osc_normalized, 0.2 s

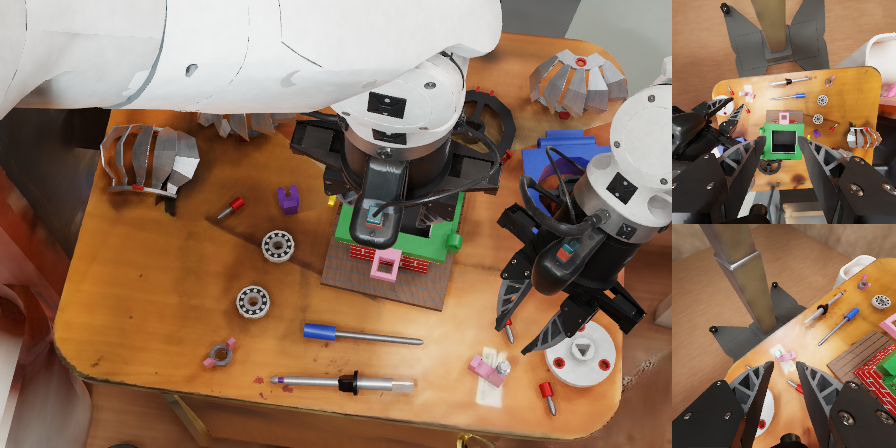R 341 -162 81, -41 38 -83, 73 68 -5, 30. L 396 -34 243, 0 -1 -100, 26 97 -1, 41. Camera 95 19 924, 39 -1 -92, -2 -100 0

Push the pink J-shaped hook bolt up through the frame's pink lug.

[-0.011, 0.004, -0.016, -0.003, -0.021, 0.068, 0.25, 0.000, 0.000, 0.000, 0.000, 0.000, 0.000, -0.01]
